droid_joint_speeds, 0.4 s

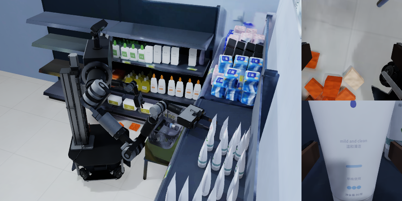R joints 141 -60 -73 -100 -7 70 8, 696 -805 63, 75 -66 -4, -66 -75 0, 64. L joints -69 -96 126 -110 20 83 -16, 386 289 -614, 21 -6 -98, -26 -96 0, 74. Torso joints 494. Base. Head -27 39. Camera 295 -1869 966, 7 82 -56, 100 -8 0

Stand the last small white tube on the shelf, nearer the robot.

[0.00, -0.02, -0.01, -0.05, -0.06, 0.05, 0.01, 0.00, 0.00, 0.00, 0.00, 0.00, 0.00, 0.00, 0.00, 0.00, 0.000, 0.000, 0.000, 0.000, 0.00, 0.00]
